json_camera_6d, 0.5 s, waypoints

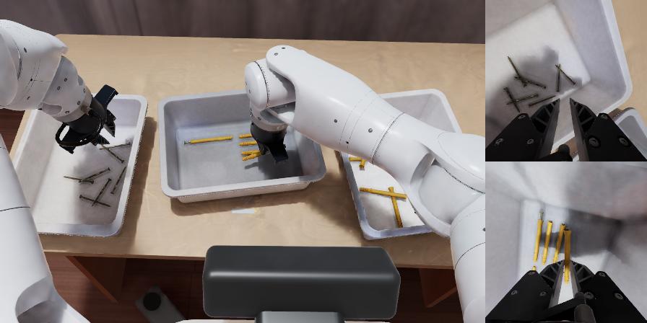R 42 -22 927, -7 44 89, 34 85 -40, 7. L -263 -45 901, 15 37 92, 53 -81 24, 15. Camera 835, 0 -51 -86
{"right": {"position": [0.042, -0.022, 0.927], "rotation": [0.939, -0.276, 0.205, 0.337, 0.853, -0.399], "gripper": 0.007}, "left": {"position": [-0.263, -0.045, 0.901], "rotation": [-0.835, -0.445, 0.322, 0.527, -0.814, 0.242], "gripper": 0.015}}

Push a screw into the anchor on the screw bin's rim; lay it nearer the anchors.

{"right": {"position": [0.043, -0.009, 0.957], "rotation": [0.990, -0.076, 0.121, 0.128, 0.848, -0.515], "gripper": 0.000}, "left": {"position": [-0.268, -0.037, 0.917], "rotation": [-0.763, -0.555, 0.332, 0.638, -0.731, 0.244], "gripper": 0.017}}
